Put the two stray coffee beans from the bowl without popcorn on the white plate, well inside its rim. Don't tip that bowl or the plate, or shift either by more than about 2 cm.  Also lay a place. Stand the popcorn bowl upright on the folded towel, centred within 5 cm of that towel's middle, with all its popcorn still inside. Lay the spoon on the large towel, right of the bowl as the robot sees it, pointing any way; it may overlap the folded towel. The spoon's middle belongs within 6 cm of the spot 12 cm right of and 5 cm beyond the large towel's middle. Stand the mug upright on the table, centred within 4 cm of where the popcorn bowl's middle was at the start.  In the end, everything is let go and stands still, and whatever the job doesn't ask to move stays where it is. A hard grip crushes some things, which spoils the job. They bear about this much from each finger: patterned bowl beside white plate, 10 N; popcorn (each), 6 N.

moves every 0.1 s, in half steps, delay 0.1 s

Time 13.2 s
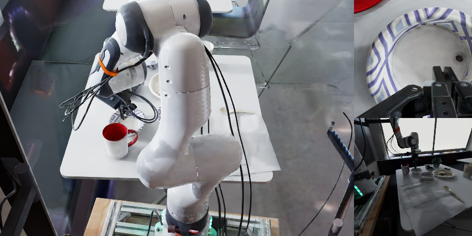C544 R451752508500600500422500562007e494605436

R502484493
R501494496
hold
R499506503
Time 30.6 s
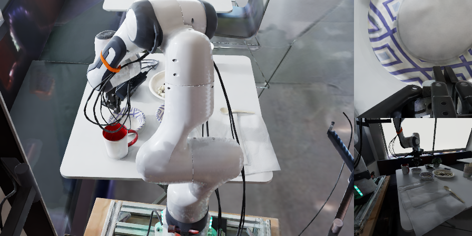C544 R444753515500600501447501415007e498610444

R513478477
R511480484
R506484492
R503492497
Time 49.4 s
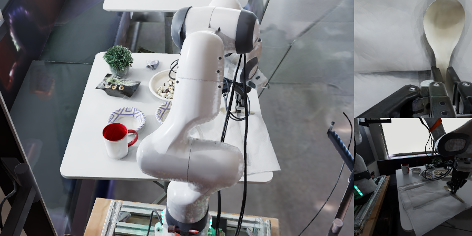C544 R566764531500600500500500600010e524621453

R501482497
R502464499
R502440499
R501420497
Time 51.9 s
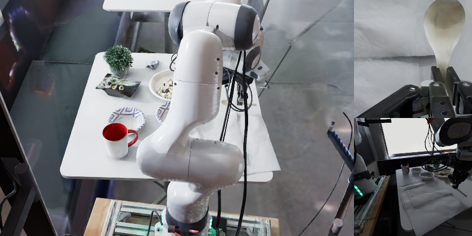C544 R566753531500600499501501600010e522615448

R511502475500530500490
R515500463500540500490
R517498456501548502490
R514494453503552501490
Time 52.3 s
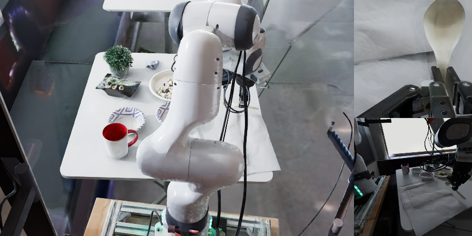C544 R569754526501600499518501598010e522614448

R512492454503556501490
R510490455503556503490
R508490455503556503490
R508490455503556503490
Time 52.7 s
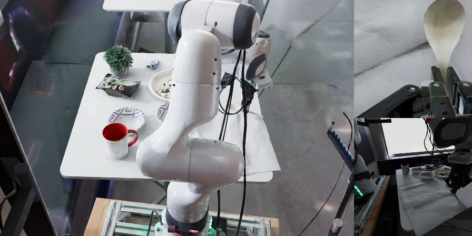C544 R572754520501600499544501590010e521612446

R510490455503556503490
R508490455503556503490
R509490457503556503490
R509490457503556501490
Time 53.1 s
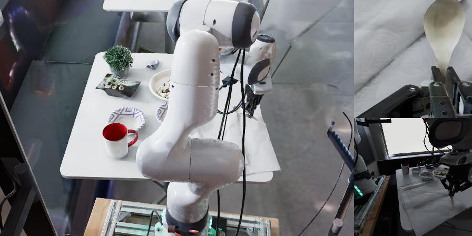C544 R575754512501600498567501574010e521611444

R512492458504556501490
R510492459504556501490
R510492459505556503490
R510490459503556503490
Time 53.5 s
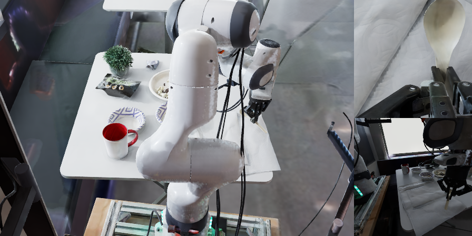C544 R578754506501600498583500555010e520609442

R509492463505556503490
R508492468505556503490
R506498473505550503490
R506502475505546503490
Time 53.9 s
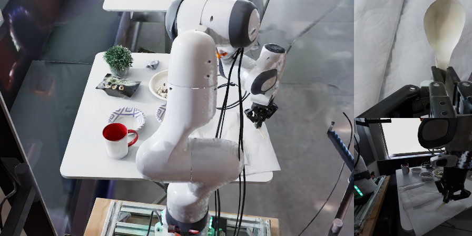C544 R581754499501600498596500527010e520608441

R503514484504530501490
R501522491504518501490
R499526498503510501490
R501530504503506501490
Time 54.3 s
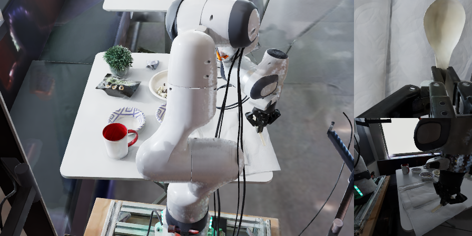C544 R581756495500600499599500516010e520608441

R504530507
R507524508
R508522510
R508520512
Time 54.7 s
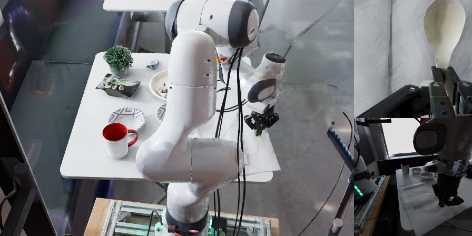C544 R580760494501600498599500513010e520610443

R509522514
R509522514
R511518513
R511514515
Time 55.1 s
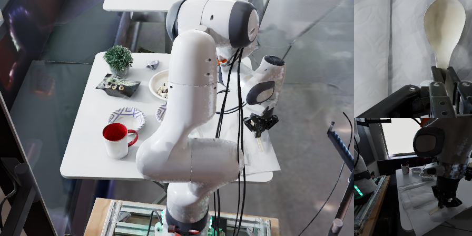C544 R580762494501600498599500513010e520611444

R511508515
R510506518
R510506518
R510506518
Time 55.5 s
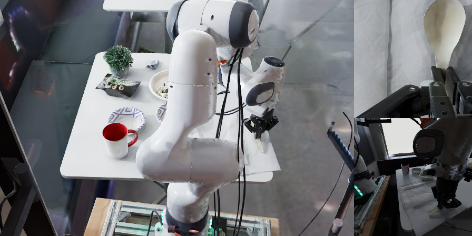C544 R580763494501600498599500513010e521611445

R509506516
R508504510
R504504505
hold
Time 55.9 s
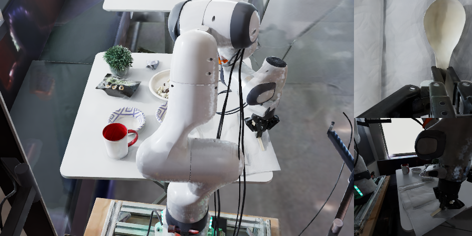C544 R582763496500600500599500514010e521612446

hold
R496500499
R496500499
R496498499
R497498499
R497498499
R497498497
R497498497
R497498497
R497498497500500500514
R497498499500500500513
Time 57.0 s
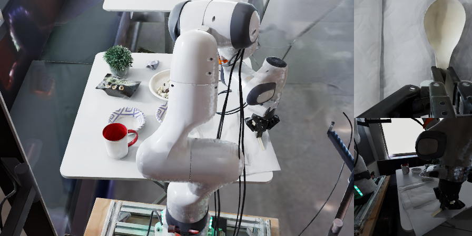C544 R582763496500600500599500514010e522612446

R497498499500500500513
R497498499500500500505
hold
hold
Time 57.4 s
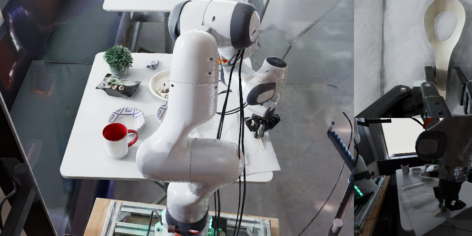C544 R582763496500600500599500514023e521612446

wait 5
R497472499
R497448499
R488424502501492502500
R477412506499486504500
R471426507501472508500
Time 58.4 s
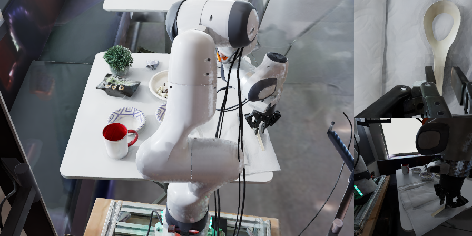C544 R581758497500600500599500517023e520610443

R472448505502462512500
R475468502502454512500
R481482500502448512500
R480490504502446512500
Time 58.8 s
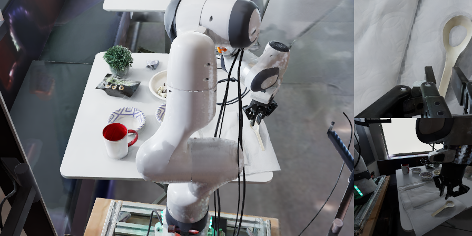C544 R576750499493600501593506537023e520605436

R482490508504444511500
R482490514504444511500
R483490518504444511500
R483490520504446511500
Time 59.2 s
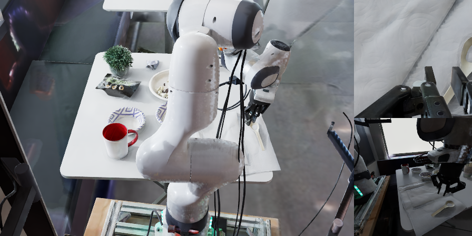C544 R570749501486599500578511562023e521604435

R483490520504446511500
R483492520504446511500
R485494518502444512500
R485496518504444511500
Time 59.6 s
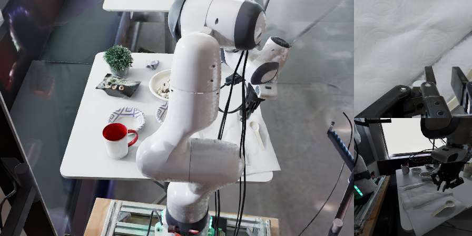C544 R566748503481598499560513579023e522604435

R487498519506446511500
R489500518508446512500
R489502518510448511500
R489504518511448513500
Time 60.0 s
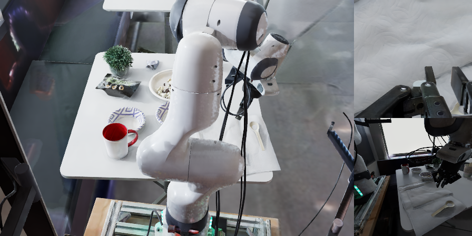C544 R561746505475597497535512593023e523605435

R488506521513448515500
R485506524513450515500
R485508526513450515500
R483508526513450515500
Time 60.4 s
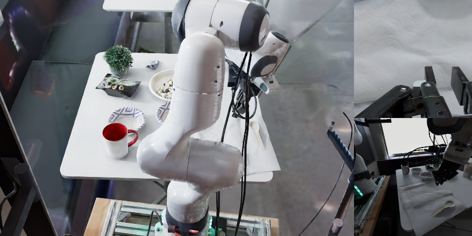C544 R556745507469595496509507599023e524605435

R483510526514450517500
R485510526514450517500
R485512526514450517500
R485512526514450517500
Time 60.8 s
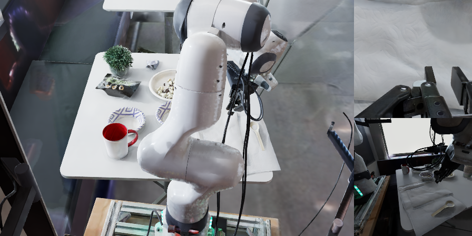C544 R551744509463593494482499598023e525606437

R485512526514452517500
R484512528518454517500
R484514528520454517500
R482514529525456517500
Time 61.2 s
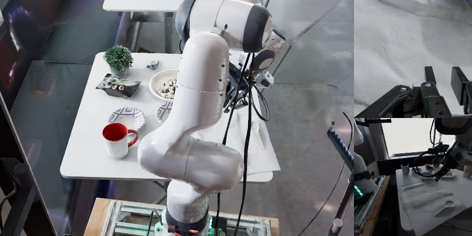C544 R547743512458590492458488590023e526608438

R482514527525456517500
R478516528525456519500
R476516529525458519500
R480518530527458518500
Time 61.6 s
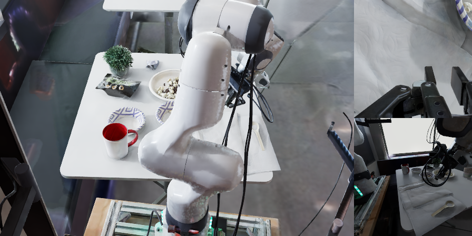C544 R541743515451587493438471573023e528609440

R485518526527458518500
R487518525527458518500
R489518525527458518500
R487518525527458518500
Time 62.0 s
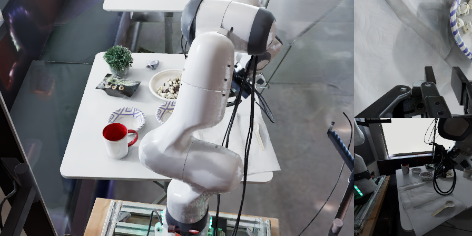C544 R537743517446584493428458555023e530610441

R487520525525456519500
R486520528525456519500
R484520528527458518500
R485522530527458518500
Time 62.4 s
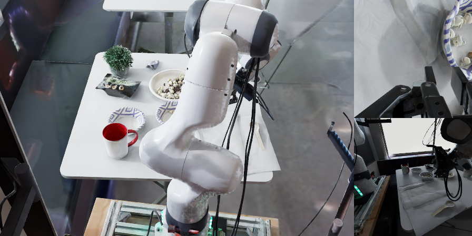C544 R533744518440580491422445530023e532613443

R484520528525460519500
R491518524518470515500
R497518522517476513500
R499518521514476512500
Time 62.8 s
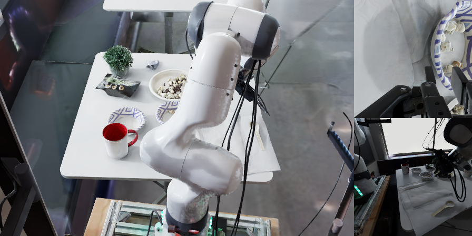C544 R528744521436576488423436507023e534616445

R498518520514476512500
R502518518511480509500
R501520516511480509500
R501520515513478508500
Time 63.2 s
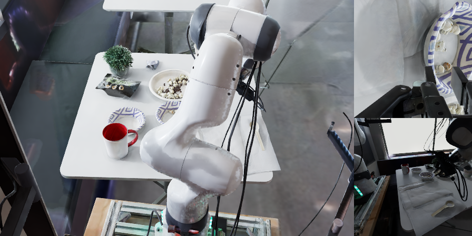C544 R526744522433573486427432494023e535618447

R504520513511482507500
R509518510506490504500
R515518508
R516516505
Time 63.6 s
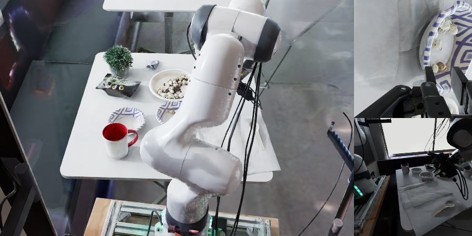C544 R524745524432572485430430484023e536620448

R516516505
R516516505
R514516504
R509512503
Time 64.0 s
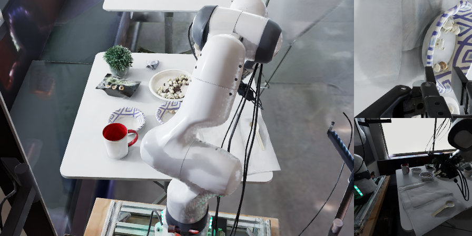C544 R526746524432572485430430484023e537621449

R504508501
hold
hold
R497496499
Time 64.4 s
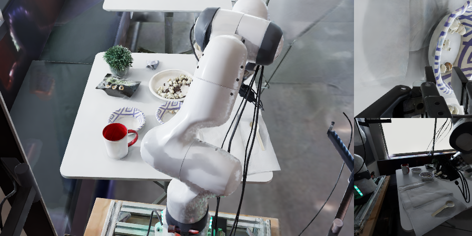C544 R526747524432571485430430484023e538622450

R499496498
R499496498
R499496498
R499496498
R499496498
R499496498
R499496498
R491508497498500507500
R482518497494500515500
R470536499494500525500
R462554506493502536500
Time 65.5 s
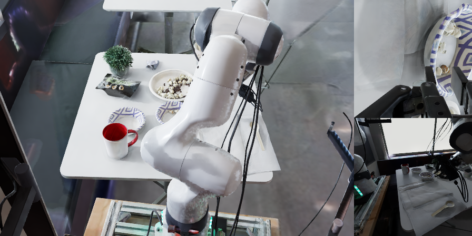C544 R524747522429568482433427485023e539624451

R455560511495504535500
R458560514497504530500
R463550514499504523500
R465536516502502518500
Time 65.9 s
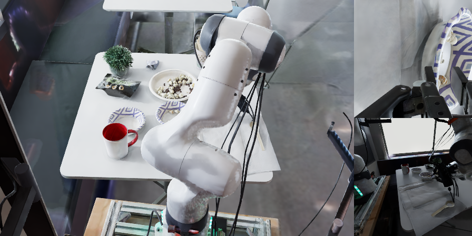C544 R518755521421558479443418489023e542632454

R470524516504502513500
R476518516506502511500
R482514514505504509500
R483514512504504507500
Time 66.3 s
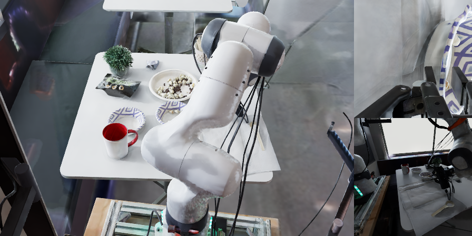C544 R515757521419555478446416489023e543635456

R483518512504504507500
R480520509504504505500
R482522510504504505500
R486520509506504504500
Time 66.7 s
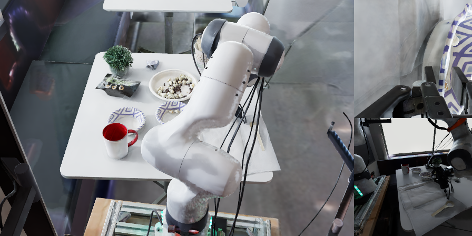C544 R513758521418553478448416489023e543636456

R489518510505504503500
R491516511505504503500
R491516511505504503500
R491516511505504503500
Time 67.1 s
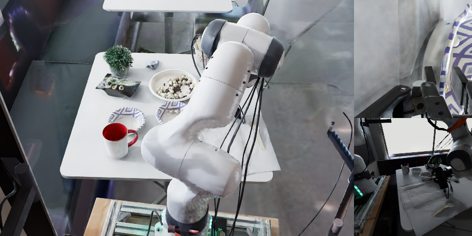C544 R513758521418553478448415489023e543636457

R495516510504504501500
R497514509
R498510507
R499504504
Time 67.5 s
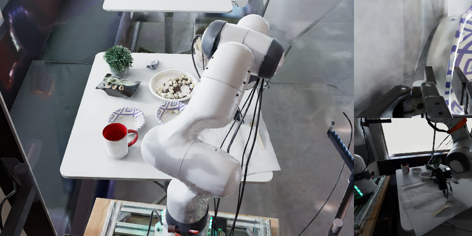C544 R512760522417552481449415489023e543637457

hold
hold
hold
hold
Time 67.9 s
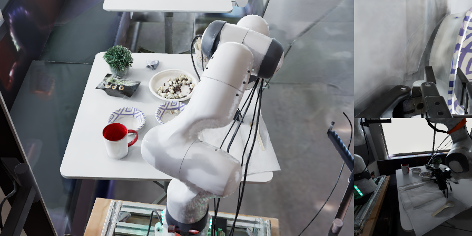C544 R512760522417553481448415488023e543637457

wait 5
R501496497500500500490
R501494497500500500490
R501494497500500500492
R501494497
R503478497501500496500
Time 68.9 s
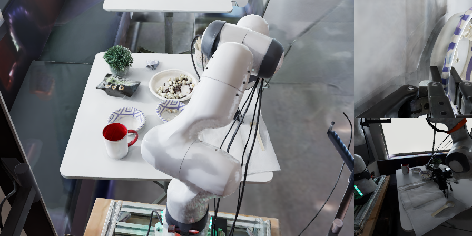C544 R512760523417553481448415488013e543637457

R508460498501500489500
R512438498503500484500
R513424494501500479500
R508442487500500481500
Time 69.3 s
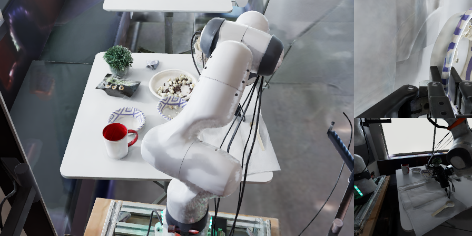C544 R513754525419557483445418486013e542633455

R505464482498500486500
R503490476497500490500
R503506476496500493500
R503512478494500494500
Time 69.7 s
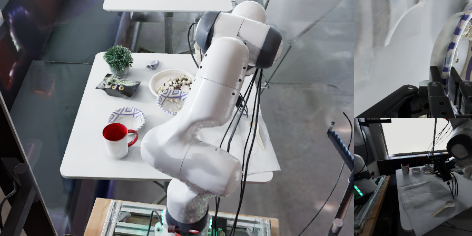C544 R513748525422560484442420485013e539627453

R502510480494498496500
R502506487496498495500
R502500493
R501496497
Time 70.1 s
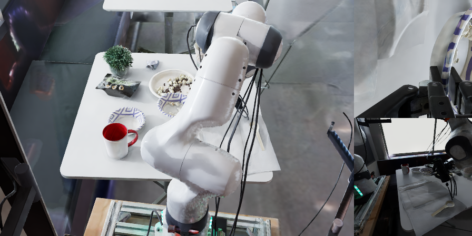C544 R514750523423561483441421486013e539626452

R501496497
R500496500
hold
hold
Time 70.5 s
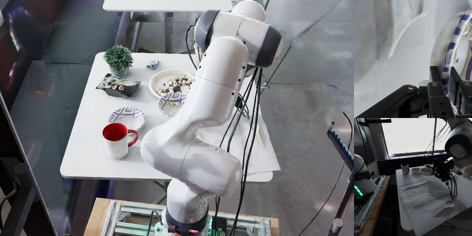C544 R514749523423562482440421486013e538626452

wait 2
R518502492
R537502484500496500500
R560502472502494499500
R576496462502490499500
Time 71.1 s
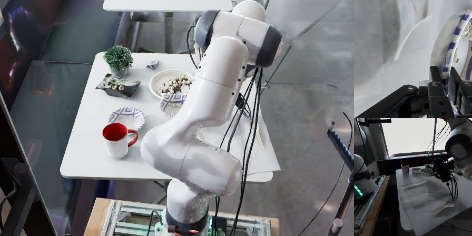C544 R518751521425564481438423487013e539625451

R568490465503490503500
R572486462504488505500
R574484461504488505500
R568486465502488506500
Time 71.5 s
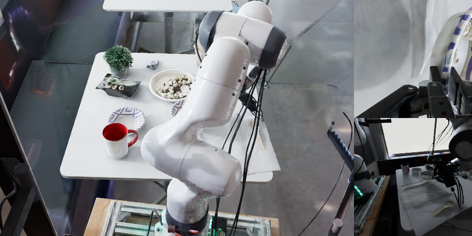C544 R528751516428566479436425484013e541625450

R574486463502488506500
R576486462502486506500
R571488466502486506500
R575488465502486506500
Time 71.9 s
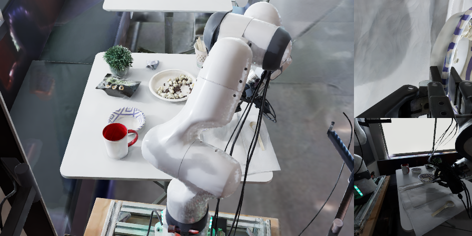C544 R540751509430567476435426481013e544625448

R577490464502486508500
R570494469502488508500
R563506473502490508500
R552516479502490508500
